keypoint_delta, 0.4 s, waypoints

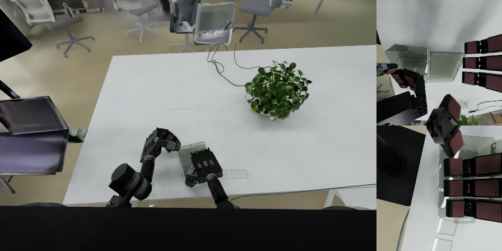R 20 884 303, -81 57 15, 52 56 65, 8, tips -18 94 159, -33 95 126, -37 117 105, -35 139 83. L -72 793 431, 79 -12 60, 21 -86 -46, 59, tips -23 -98 157, -24 -155 168, -28 -181 147, -27 -199 118. Base. Camera 933, -2 82 57, 100 2 0

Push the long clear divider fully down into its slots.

R511494503511516506508509500t500500500i500500500m500499499r500500500 L500500500499504502501496498t500500499i500501499m500500500r500500500 B500500500
